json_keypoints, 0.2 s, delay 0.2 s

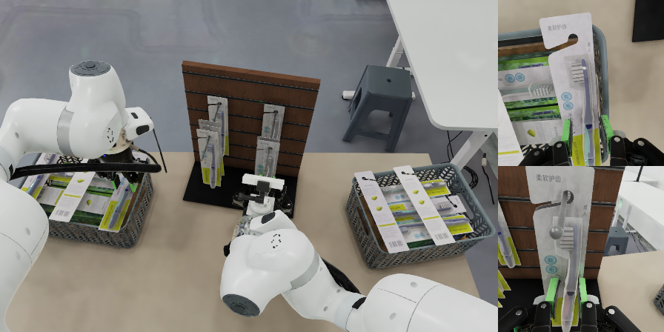R 652 -75 192, 94 -19 -27, -20 -98 0, 21. L 665 273 157, -9 2 -100, -17 -99 0, 35. Camera 146 5 956, 59 -4 -81, -2 -100 3
{"right": {"points": [538.3, -51.8, 224.0, 655.5, -54.8, 191.5, 647.5, -94.6, 191.7]}, "left": {"points": [675.8, 271.1, 276.3, 660.2, 245.8, 156.9, 669.7, 300.1, 156.8]}}

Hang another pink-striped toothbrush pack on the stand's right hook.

{"right": {"points": [552.8, -53.6, 221.2, 672.4, -47.3, 190.5, 660.6, -105.9, 190.5]}, "left": {"points": [675.7, 270.8, 268.6, 663.3, 262.5, 149.1, 666.5, 282.3, 149.1]}}
